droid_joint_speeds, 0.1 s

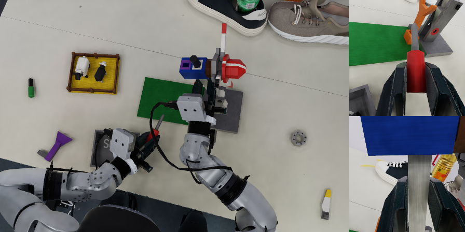R joints -50 -35 48 -15 41 28 -55, 406 -41 195, 99 13 9, 9 -93 36, 18. L joints -28 61 -70 -38 -68 -17 45, 268 46 86, 86 -41 -32, -29 -88 37, 18. Camera 79 -60 947, 28 8 -96, 27 -96 0

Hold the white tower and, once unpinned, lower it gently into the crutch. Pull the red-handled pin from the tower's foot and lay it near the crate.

[-0.09, 0.04, 0.14, 0.04, -0.11, 0.17, -0.03, 0.95, 0.10, 0.70, 0.03, 0.03, -0.13, -0.07, -0.67, 0.96]
